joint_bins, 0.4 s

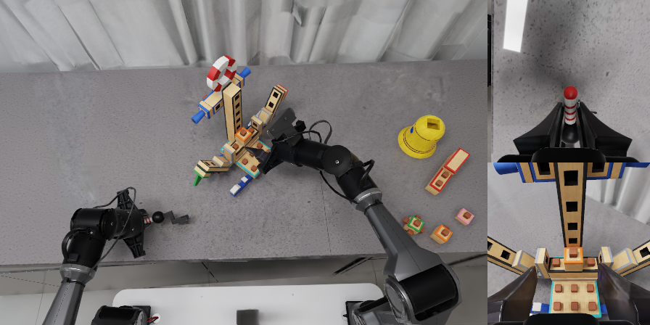R joints 21 89 -73 55 34 -63, 392 -40 164, 55 66 -51, 76 -65 -3, 69. L joints -5 64 -49 -5 62 -110, 228 251 53, 30 -10 -95, 92 29 26, 13. Camera -6 -8 888, 42 1 -91, -2 -100 -2

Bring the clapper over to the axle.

121 113 153 151 144 121 179 89 133 122 139 118 119 0
